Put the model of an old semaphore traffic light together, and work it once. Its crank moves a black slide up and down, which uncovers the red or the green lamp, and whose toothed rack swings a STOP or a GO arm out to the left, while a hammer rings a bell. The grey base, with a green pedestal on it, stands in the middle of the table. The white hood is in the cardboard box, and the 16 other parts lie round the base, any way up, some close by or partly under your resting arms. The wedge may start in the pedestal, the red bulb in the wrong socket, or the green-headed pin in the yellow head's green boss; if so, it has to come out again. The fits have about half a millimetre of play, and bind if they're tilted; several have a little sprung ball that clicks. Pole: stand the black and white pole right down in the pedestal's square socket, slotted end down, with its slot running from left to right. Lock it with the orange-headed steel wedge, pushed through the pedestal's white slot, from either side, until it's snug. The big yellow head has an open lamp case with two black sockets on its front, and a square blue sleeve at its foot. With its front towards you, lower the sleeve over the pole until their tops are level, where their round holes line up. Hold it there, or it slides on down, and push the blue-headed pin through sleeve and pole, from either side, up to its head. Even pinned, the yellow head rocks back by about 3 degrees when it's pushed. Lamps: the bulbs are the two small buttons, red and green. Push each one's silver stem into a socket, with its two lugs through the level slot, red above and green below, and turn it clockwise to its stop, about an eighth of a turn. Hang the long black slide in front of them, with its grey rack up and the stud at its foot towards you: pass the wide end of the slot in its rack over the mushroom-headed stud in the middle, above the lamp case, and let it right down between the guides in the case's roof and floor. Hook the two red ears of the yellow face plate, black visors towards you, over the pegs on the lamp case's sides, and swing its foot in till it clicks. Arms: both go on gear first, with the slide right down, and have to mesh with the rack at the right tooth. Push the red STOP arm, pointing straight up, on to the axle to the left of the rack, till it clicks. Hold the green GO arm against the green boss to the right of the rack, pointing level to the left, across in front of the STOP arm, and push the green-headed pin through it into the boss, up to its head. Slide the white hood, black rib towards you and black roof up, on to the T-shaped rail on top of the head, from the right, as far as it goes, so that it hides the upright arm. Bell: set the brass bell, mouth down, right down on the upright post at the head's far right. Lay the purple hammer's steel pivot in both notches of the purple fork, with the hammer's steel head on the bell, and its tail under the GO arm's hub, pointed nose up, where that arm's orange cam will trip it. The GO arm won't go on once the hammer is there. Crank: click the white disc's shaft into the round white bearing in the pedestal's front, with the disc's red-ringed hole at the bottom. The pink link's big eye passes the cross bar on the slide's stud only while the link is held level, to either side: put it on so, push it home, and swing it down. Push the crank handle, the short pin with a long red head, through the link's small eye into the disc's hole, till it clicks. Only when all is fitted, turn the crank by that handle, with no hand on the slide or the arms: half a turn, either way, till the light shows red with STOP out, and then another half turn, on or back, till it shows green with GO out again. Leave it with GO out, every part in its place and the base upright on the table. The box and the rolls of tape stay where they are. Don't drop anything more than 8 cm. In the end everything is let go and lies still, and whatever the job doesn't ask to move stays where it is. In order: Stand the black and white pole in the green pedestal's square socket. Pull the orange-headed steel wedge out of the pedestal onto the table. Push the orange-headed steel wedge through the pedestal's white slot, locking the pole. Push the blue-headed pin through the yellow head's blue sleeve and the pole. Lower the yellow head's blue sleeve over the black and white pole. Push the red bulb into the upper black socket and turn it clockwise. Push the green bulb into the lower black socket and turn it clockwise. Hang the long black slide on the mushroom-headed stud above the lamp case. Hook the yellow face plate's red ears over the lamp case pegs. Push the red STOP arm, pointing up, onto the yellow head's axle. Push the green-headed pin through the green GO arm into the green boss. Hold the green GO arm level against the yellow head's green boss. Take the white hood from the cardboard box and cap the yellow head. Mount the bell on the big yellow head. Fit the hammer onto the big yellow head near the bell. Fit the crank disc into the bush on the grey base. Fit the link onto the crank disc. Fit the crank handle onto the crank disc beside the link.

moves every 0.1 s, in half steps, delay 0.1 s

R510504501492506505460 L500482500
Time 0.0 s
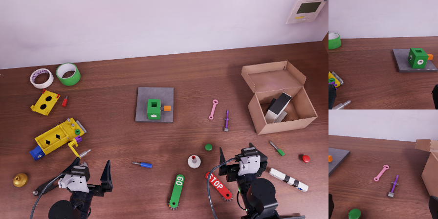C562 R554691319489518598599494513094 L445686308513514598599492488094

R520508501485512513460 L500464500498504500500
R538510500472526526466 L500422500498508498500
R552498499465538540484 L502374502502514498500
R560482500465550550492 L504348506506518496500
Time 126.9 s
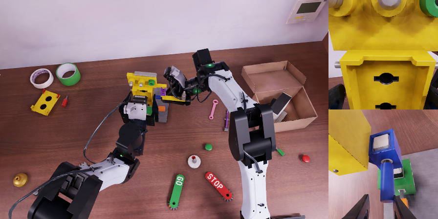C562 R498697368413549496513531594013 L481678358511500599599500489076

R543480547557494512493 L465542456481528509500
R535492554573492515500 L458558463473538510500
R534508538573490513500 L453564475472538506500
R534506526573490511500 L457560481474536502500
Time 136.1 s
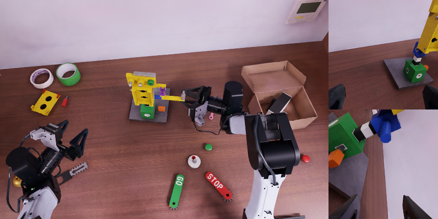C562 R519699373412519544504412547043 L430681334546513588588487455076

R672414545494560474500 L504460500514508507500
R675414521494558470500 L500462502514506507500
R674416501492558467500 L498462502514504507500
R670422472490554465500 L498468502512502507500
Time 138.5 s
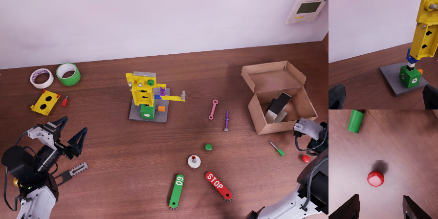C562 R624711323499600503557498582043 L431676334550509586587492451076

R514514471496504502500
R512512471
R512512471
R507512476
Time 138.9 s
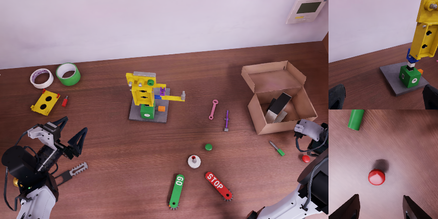C562 R625712321498600502558499582043 L431676334550509586587492451076

R505506486
R502502496
hold
hold
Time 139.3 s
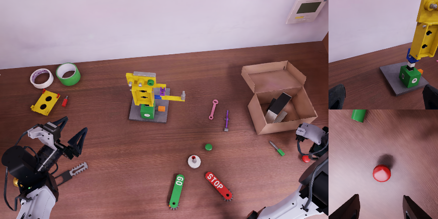C562 R626713319498600501558500581043 L431676334550509586587492451076

hold
R500514496
R502526494
R500536492
R498538494
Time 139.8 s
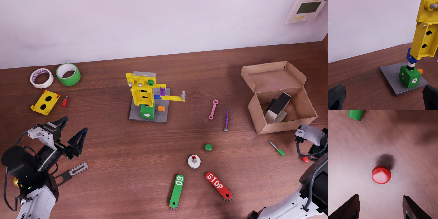C562 R627716319499600502559499581043 L431676334550509586587492451076

R496528494
R496516496
R500504500
hold
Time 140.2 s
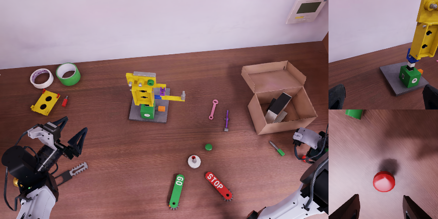C562 R626719318498600502558500581043 L431676334550509586587492451076

hold
R500510500
R500516500
R498522500
R498524498
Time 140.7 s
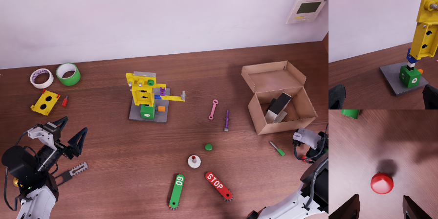C562 R627721318498600502558499581043 L431676334550509586587492451076

R498522498
R498520498
R498518498
R498518498
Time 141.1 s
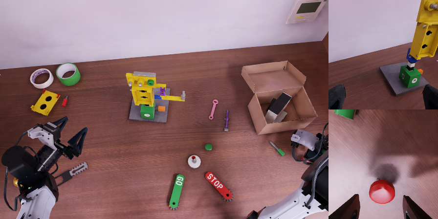C562 R627725318498600502558499581043 L431676334550509586587492451076

R498516498
R498510498
R498504498
hold
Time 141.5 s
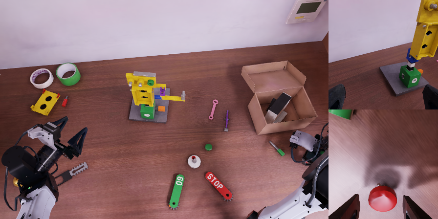C562 R626726318498600502558500581043 L431676334550509586587492451076

hold
R498502500500500500460
R498502500500500500460
R500500500500500500476
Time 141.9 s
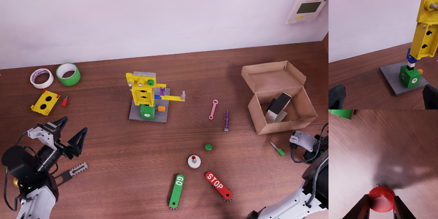C562 R626727318498600502558500581025 L431676334550509586587492451076

R500500500500500500476
R500500500500500500476
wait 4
R500494500
R500488500
R500470500
R502452502
R503428518506496492490
R510406541513490485490
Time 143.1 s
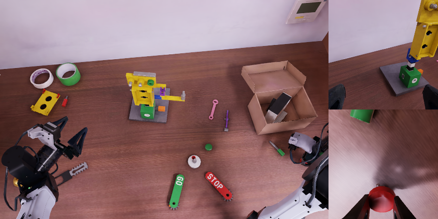C562 R624726316494600498558506581025 L431676334550509586587492451076

R496382570522476471490
R480370595529464460490
R455362607533454454490
R445360607537450452490
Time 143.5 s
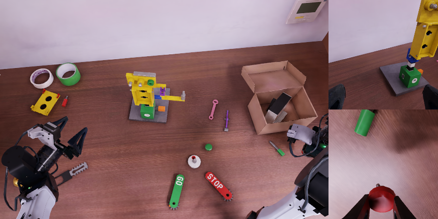C562 R620712326506600506545491589025 L431676334550509586587492451076

R436362596537452454490
R427366584537452456490
R410388561528458464490
R397408540522464467490
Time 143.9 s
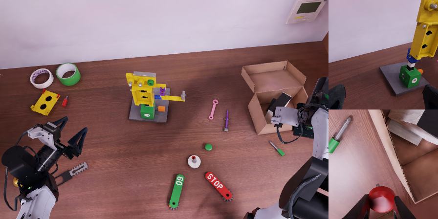C562 R608693341523593530515466593025 L431676334550509586587492451076

R381448507508474474490
R373476484499482478490
R372492460495490478490
R377498448495494476490
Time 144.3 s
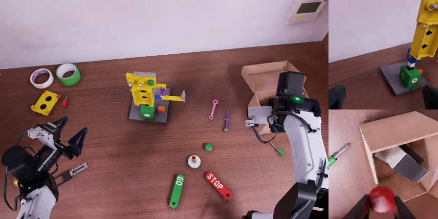C562 R585691341527591532493469595025 L431676334550509586587492451076

R388492435504496472490
R394488427510496469490
R405480416520490463490
R413476416531486460490
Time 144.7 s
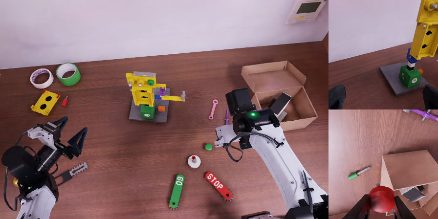C562 R564694328537587532475476594025 L431676334550509586587492451076

R429466417545478461490
R441460422556474465490
R448454441566470476490
R444450461571466488490
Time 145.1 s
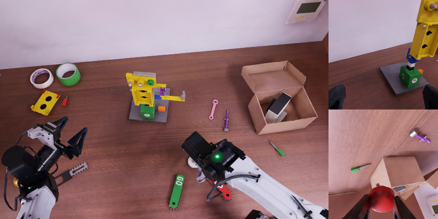C562 R550692312544571554448471580025 L431676334550509586587492451076

R426456499568474506490
R408460530559480520490
R392466557548486527490
R388474565539488522490
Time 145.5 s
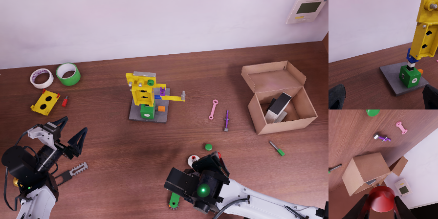C562 R534690315529555578442445560025 L431676334550509586587492451076

R384470569535488516490
R378462569533486516490
R375450570535488516490
R380446569535488516490
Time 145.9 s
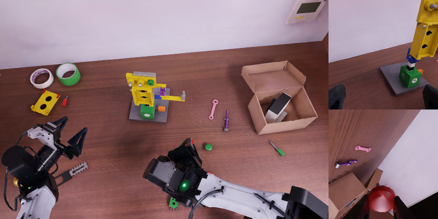C562 R513689327516543589449427545025 L431676334550509586587492451076

R390446563535492514490
R398446560535494512490
R408444556535498512490
R417446551533500510490
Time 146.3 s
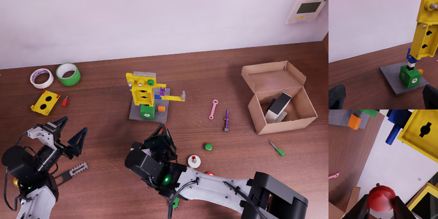C562 R494685338506526596460412526025 L431676334550509586587492451076

R429448546531504510490
R439452542531506512490
R452456539531510514490
R462462536529512512490
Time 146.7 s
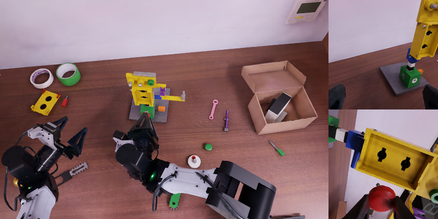C562 R482680345504508600473404508025 L431676334550509586587492451076

R477470541522512507490
R489476545514510503490
R497476546508506500490
R496472540506504502490
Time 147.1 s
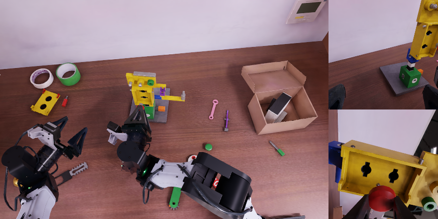C562 R480679350509499600475403502025 L431676334550509586587492451076

R490470525506500506490
R485472513505498508490
R484474507505496508490
R484476505504496508490
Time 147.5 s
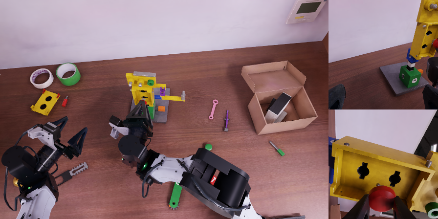C562 R482679354511499599474403502025 L431676334550509586587492451076

R484476505504496508490
R486474505505496508490
R488478505505496508490
R492488502
R496494502
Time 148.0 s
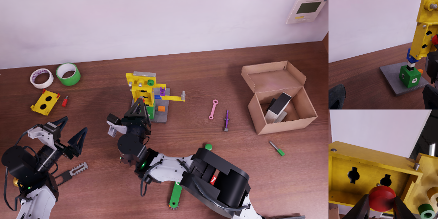C562 R480676354510497599477403499025 L431676334550509586587492451076

hold
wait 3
R502500500501500510490
R502500498503500522490
R504500496505498546490
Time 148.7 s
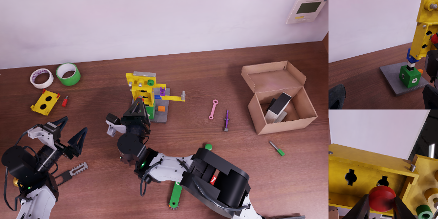C562 R480676354509497600480402499025 L431676334550509586587492451076

R506500494508498567490
R506500492509498581490
R508502493509496587490
R511502491507496575490
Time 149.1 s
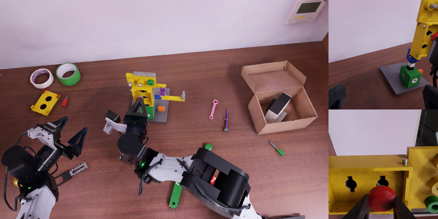C562 R480675354510496599513401495025 L431676334550509586587492451076

R511502491506498561490
R511504491504498540490
R511504491503498524490
R511504491501500512490
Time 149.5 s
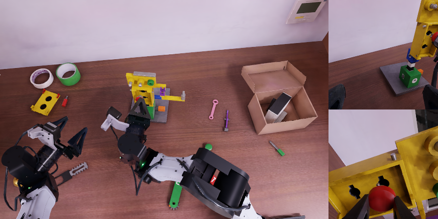C562 R480675354510495599537407492025 L431676334550509586587492451076

R511506491
R511508491
R511508491
R508504493
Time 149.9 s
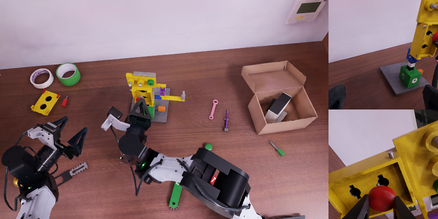C562 R480676354510495599538408492025 L431676334550509586587492451076

R506496494
R504490496
R502490496
R502488498
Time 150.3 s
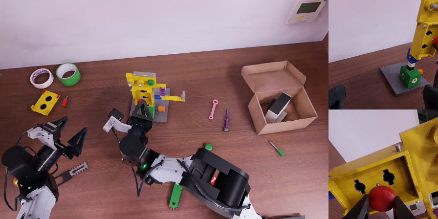C562 R481677354510496599538408493025 L431676334550509586587492451076

R502490498
R502492498
R500496500
hold
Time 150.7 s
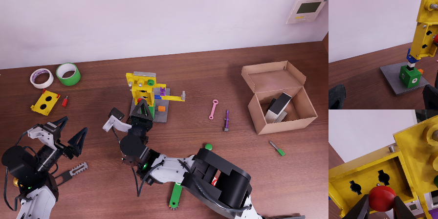C562 R481676353510495599539408492025 L431676334550509586587492451076

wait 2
R502500504
R503500510500500502490
R503498512
R503498516502500504490
R503498518
R501496520
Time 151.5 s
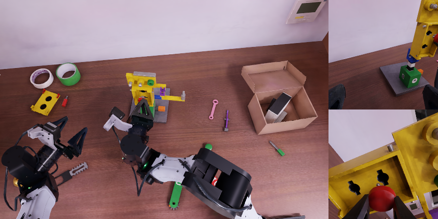C562 R482676354510495599540409492025 L431676334550509586587492451076

R499498516
R495498512
R495498510
R495498510
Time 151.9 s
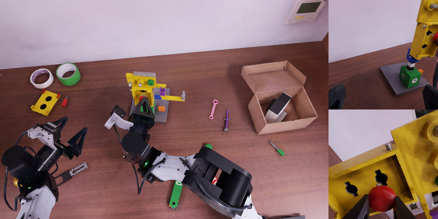C562 R482676355510495599540409491025 L431676334550509586587492451076

R495498512
R495498514
R495498514
R493498514
R493498512
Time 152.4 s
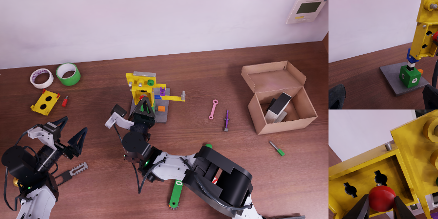C562 R483676356510495599540409491025 L431676334550509586587492451076

R493498510
R493500510
R493500510
R494502508
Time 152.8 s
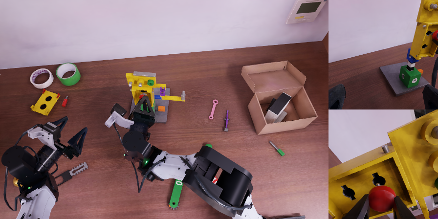C562 R483675356510495599541409491025 L431676334550509586587492451076

R496508504
R496512502
R498512502
R498512502
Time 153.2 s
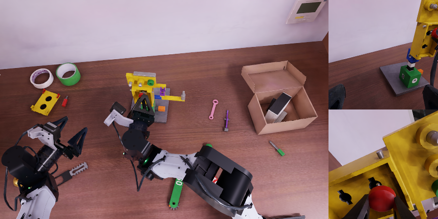C562 R482674357510494599542410491025 L431676334550509586587492451076

R498508502
R500504500
hold
hold
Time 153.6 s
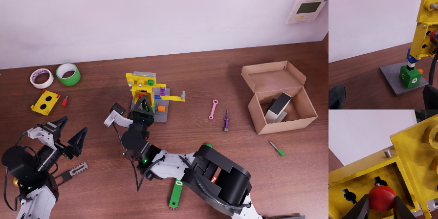C562 R482675357510495599541409491025 L431676334550509586587492451076

hold
R500502502500500502490
R498502502
hold
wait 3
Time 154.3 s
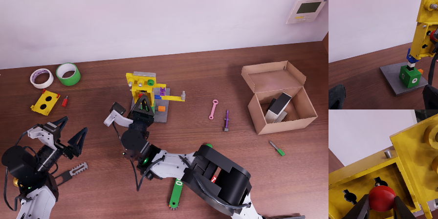C562 R482675357510495599542409491025 L431676334550509586587492451076

R500502504
R500500506
R502500508
R501500510
R499500510
R499500510
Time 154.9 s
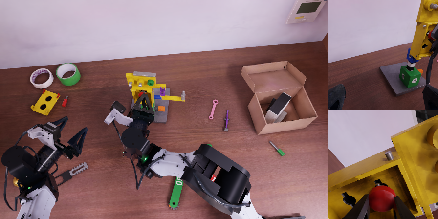C562 R482675359510495599542409491025 L431676334550509586587492451076

R500500506
hold
hold
hold
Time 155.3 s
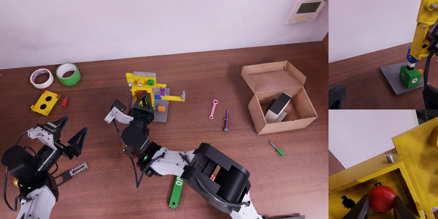C562 R482675360510495599542409491025 L431676334550509586587492451076

hold
R500498504498498500490
R502498508496498502490
R503498510494498502490
R507498510494500502490
R507496508494498502490
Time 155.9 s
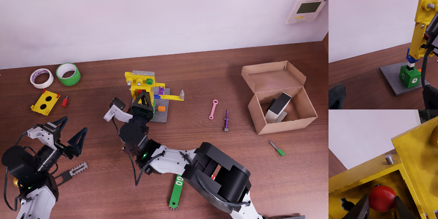C562 R481675362510498599542409494025 L431676334550509586587492451076

R507496508494498502490
R507498508
R507498508
R508498506
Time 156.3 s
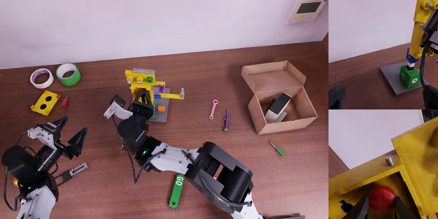C562 R482675363510500599543410495025 L431676334550509586587492451076

R508498504
R508498502
R506498502
R506498502
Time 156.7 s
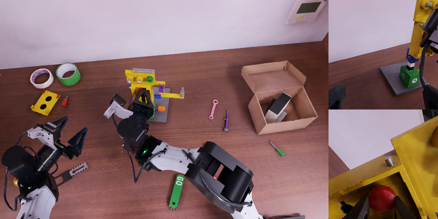C562 R482675363510500599543410496025 L431676334550509586587492451076

R506500502
R506498502
R506498502
R506500502501498514490
R506500502502498528490
R504502500503498544490
R504502500507498557490
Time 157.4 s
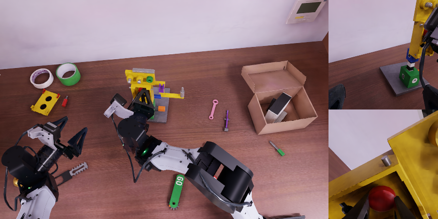C562 R482675363510500599552415495025 L431676334550509586587492451076

R502502500508498563490
R500504498508498567490
R500504498508498569490
R500506498508498571490
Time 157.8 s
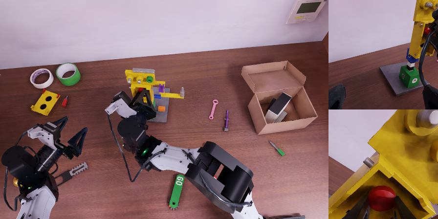C562 R481675363510500599575435492025 L431676334550509586587492451076

R500506498508498563490
R500506498507498553490
R500506498505500542490
R500506498506500536490
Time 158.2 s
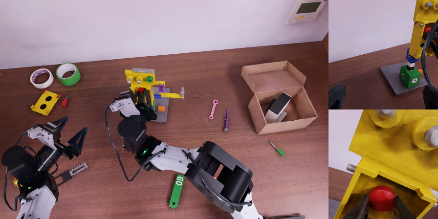C562 R481675363511500599590458490025 L431676334550509586587492451076

R500506498504500530490
R500506498504500526490
R500506498503498518490
R500506498501498510490
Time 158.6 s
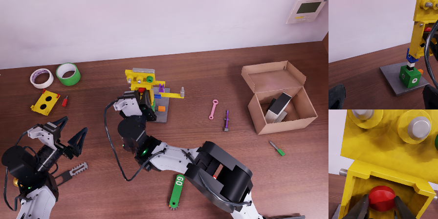C562 R481675363511499599595470489025 L431676334550509586587492451076

R500506496
R500506498
R502506498
R500506498
R500506496
R502506498
R502504500500500502514 L511504511502504500500
R504504502500500502510 L523508523502510500500
